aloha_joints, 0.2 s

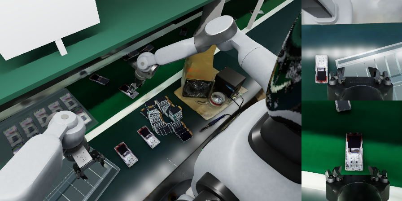R joints 20 69 -92 63 135 -34 28, 663 -145 44, 33 6 -94, 16 -99 -1, 74. L joints -49 -24 103 -115 11 -42 67, 349 290 165, -9 0 -100, 0 100 -1, 67. Camera 41 274 901, 46 -41 -79, -66 -75 0
[-0.855, -0.416, 1.805, -2.001, 0.187, -0.731, 1.164, 0.66, 0.352, 1.203, -1.614, 1.094, 2.353, -0.586, 0.489, 0.73]

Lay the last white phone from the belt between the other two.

[-0.868, -0.424, 1.818, -2.000, 0.189, -0.731, 1.156, 0.66, 0.354, 1.203, -1.616, 1.090, 2.353, -0.584, 0.489, 0.74]
